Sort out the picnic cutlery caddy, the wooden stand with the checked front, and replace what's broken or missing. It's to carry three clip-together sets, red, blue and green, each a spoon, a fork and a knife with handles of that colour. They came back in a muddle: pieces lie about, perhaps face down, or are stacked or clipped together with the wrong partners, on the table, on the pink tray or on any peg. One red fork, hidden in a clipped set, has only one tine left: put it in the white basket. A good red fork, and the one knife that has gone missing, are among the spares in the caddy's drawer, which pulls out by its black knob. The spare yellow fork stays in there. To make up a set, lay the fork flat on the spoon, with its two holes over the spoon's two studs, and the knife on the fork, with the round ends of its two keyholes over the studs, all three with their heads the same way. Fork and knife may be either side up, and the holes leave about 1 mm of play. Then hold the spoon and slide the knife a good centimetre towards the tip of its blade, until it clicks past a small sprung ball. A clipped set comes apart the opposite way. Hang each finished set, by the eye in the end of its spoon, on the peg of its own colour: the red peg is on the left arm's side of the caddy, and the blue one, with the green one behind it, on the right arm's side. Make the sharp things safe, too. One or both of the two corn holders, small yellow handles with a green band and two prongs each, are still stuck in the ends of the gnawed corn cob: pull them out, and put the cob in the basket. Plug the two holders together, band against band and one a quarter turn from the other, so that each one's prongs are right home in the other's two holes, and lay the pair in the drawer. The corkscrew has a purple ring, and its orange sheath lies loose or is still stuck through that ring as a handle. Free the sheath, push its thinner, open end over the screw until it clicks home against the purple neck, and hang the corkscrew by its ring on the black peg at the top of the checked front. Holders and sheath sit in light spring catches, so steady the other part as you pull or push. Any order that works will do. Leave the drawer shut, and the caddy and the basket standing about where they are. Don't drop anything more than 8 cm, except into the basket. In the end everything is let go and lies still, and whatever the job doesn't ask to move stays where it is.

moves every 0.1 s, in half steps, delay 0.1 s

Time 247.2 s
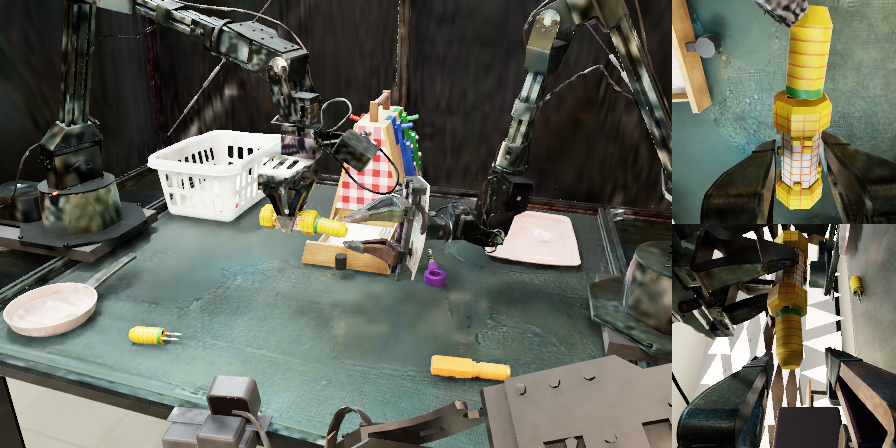C523 R502576428403491479490600501035 L483576434499600499472499404026

R480488499
R480488497
R482490498
R482492498
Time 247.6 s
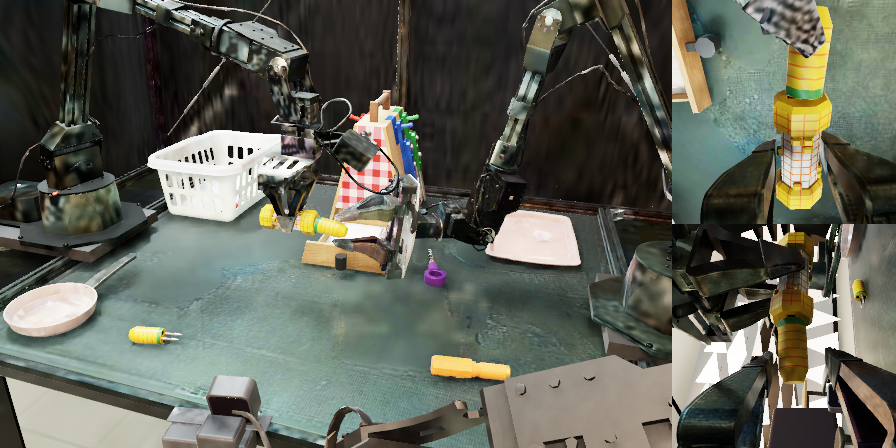C523 R499575427403490479489599503035 L483576434499600499472499404026

R484492500
R489494501
R494496500
R498496501
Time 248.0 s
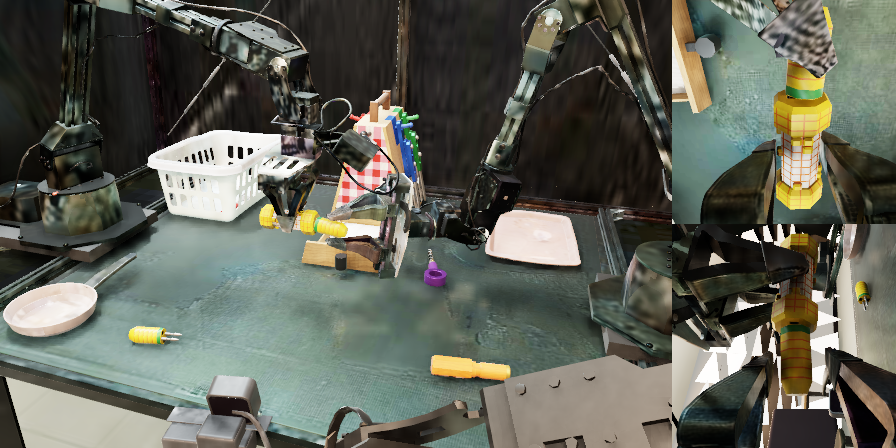C523 R497575427403490479489599503035 L483576434499600499472499404026

R498496501
R498496501
hold
R500496502
R500496500
